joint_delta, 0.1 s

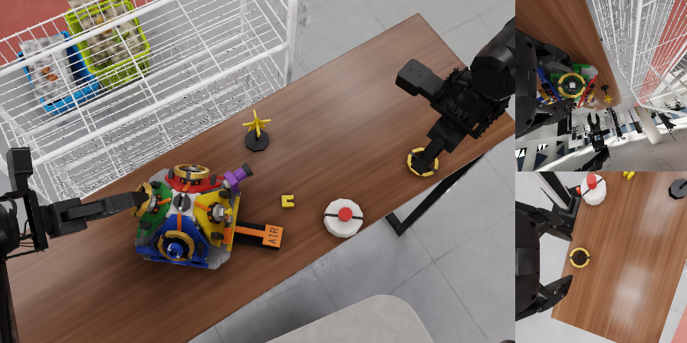R joints -80 -79 99 -98 -95 71 -8, 330 -462 97, 1 -1 -100, 29 -96 1, 85. L joints -59 25 -50 -48 46 72 -66, 519 83 163, -7 -86 -50, -37 -44 82, 64. Camera 152 51 1089, 31 -18 -93, -51 -86 0

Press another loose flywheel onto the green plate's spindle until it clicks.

R500500500500500500500501 L511504513483506507517484
